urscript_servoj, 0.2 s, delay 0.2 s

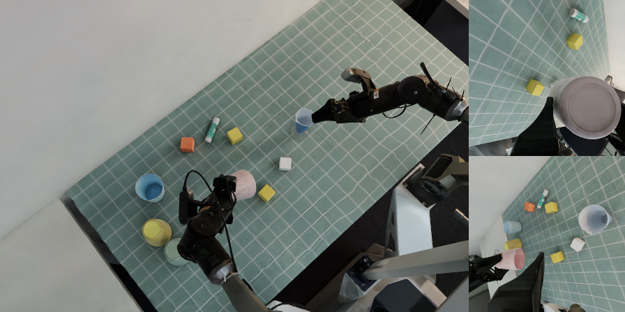R joints 7 71 -50 42 47 10, 293 -156 206, 42 53 -73, -28 -70 -66, 100. L joints -2 83 -59 -44 57 -21, 315 155 185, 27 -61 -75, 52 -56 64, 63. Camera 150 282 1161, 22 -19 -96, -65 -76 0
servoj([0.1137, 1.2321, -0.8784, 0.7252, 0.8116, 0.1832]) # right
rq_move(2) # right
servoj([-0.0279, 1.4547, -1.0371, -0.7639, 1.0015, -0.3684]) # left
rq_move(96) # left

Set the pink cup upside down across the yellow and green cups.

servoj([0.0749, 1.1172, -0.8132, 0.4107, 0.8131, 0.1019]) # right
rq_move(0) # right
servoj([0.0341, 1.3720, -1.0401, -0.4684, 0.9555, -0.2761]) # left
rq_move(199) # left
